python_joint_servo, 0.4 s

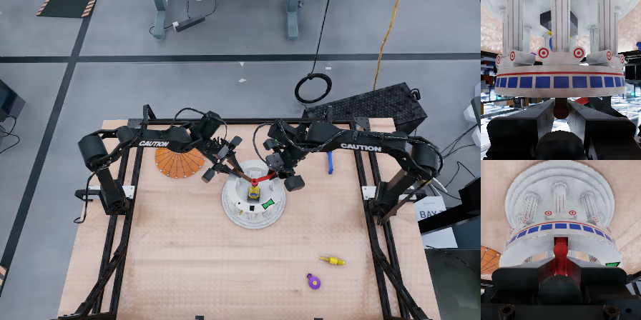R joints -20 96 73 -44 -22 -38, 72 -77 156, -23 48 -85, -91 -41 2, 13. L joints 31 104 57 6 59 39, 81 29 152, -54 -76 -36, 82 -58 1, 13. Camera -265 1 1040, 41 3 -91, 1 -100 -2
right.servo_j([-0.352, 1.667, 1.277, -0.763, -0.379, -0.668])
right.gripper.move(0.013)
left.servo_j([0.541, 1.821, 0.992, 0.100, 1.028, 0.680])
left.gripper.move(0.013)

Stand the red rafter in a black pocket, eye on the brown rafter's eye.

right.servo_j([-0.354, 1.673, 1.277, -0.766, -0.383, -0.662])
right.gripper.move(0.028)
left.gripper.move(0.000)
